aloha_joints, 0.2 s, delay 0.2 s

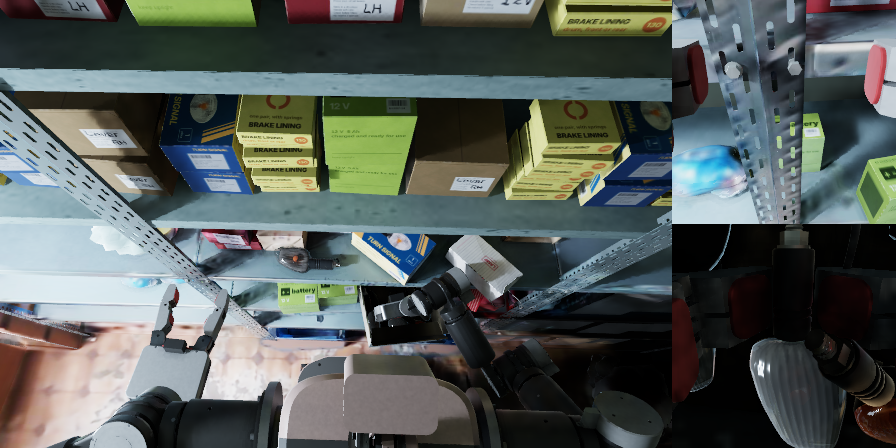R joints 136 -103 -119 -62 11 98 18, 331 -90 13, 15 7 -99, 23 -97 -3, 10. L joints 158 23 -33 -127 115 89 -124, 289 408 365, 95 -6 -30, -8 -100 -5, 106. Camera 44 54 1397, 39 3 -92, 3 -100 -1
[2.758, 0.393, -0.581, -2.213, 2.008, 1.545, -2.157, 1.00, 2.368, -1.803, -2.078, -1.085, 0.191, 1.714, 0.323, 0.10]

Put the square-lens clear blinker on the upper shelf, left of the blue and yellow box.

[2.758, 0.393, -0.581, -2.213, 2.008, 1.545, -2.157, 1.00, 2.366, -1.802, -2.078, -1.086, 0.192, 1.714, 0.324, 0.17]
